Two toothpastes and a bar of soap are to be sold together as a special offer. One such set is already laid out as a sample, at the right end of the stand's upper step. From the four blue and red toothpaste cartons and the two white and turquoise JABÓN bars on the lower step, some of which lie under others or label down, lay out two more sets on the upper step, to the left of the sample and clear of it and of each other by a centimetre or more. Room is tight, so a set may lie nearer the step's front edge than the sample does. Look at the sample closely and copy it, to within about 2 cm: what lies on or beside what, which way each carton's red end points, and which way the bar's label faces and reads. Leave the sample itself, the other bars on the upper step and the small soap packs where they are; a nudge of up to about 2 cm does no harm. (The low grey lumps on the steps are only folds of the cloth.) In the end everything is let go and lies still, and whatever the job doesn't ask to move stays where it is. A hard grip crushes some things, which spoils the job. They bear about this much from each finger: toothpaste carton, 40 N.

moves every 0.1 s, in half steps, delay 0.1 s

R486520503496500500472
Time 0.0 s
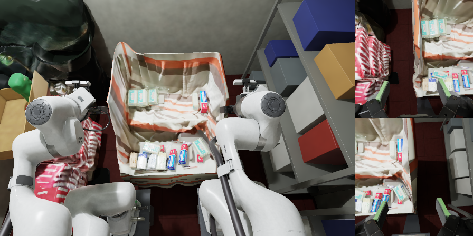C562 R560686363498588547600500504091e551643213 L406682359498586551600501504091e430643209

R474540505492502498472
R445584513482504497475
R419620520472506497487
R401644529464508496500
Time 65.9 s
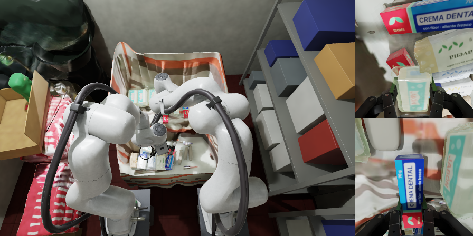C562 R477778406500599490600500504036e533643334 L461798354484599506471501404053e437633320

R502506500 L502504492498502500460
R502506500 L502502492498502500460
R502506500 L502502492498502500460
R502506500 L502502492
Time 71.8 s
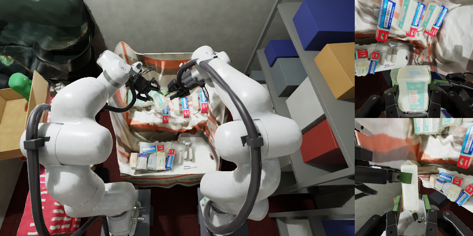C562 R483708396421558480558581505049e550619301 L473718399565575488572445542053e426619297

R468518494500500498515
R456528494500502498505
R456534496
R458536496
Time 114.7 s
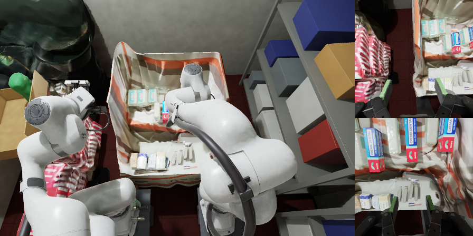C562 R511730389499600506600500508057e539615279 L406681358497586551600500504083e443642212

R498498504
R498498504
R498498504
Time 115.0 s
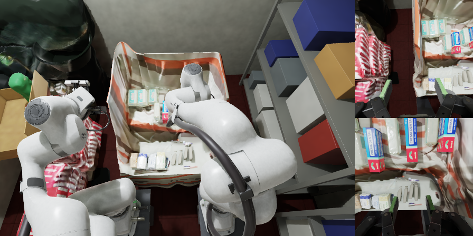C562 R511730389499600506600500508057e539615279 L406681358497586551600500504083e443642212

done
